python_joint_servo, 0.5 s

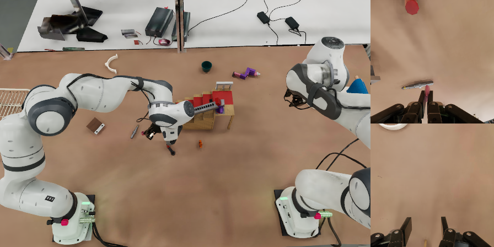R joints -12 -26 16 -144 8 119 82, 403 -484 286, 0 0 -100, -99 -12 1, 48. L joints -15 39 -48 -110 47 92 31, 344 184 99, 6 61 -79, -90 37 22, 7. Camera -157 -10 1206, 44 0 -90, -2 -100 -1
right.servo_j([-0.206, -0.452, 0.279, -2.519, 0.143, 2.078, 1.433])
right.gripper.move(0.048)
left.servo_j([-0.267, 0.675, -0.844, -1.917, 0.818, 1.613, 0.539])
left.gripper.move(0.007)

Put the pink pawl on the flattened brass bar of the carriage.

left.servo_j([0.054, 0.594, -1.032, -1.994, 0.648, 1.757, 1.041])
left.gripper.move(0.000)
